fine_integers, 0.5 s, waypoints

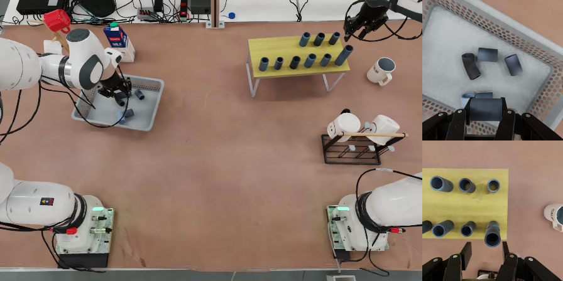R 599 -496 311, 2 -1 -100, 11 -99 1, 50. L 478 412 110, 0 -5 -100, 30 -95 4, 42. Camera -91 18 1046, 36 1 -93, 0 -100 -1
59937,-49645,31121,31297,1716,325,4952,47818,41165,11004,30605,4647,-114,4199

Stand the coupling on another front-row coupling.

57086,-33750,32728,33214,10412,1899,7298,49240,24936,21662,26051,2073,-453,176
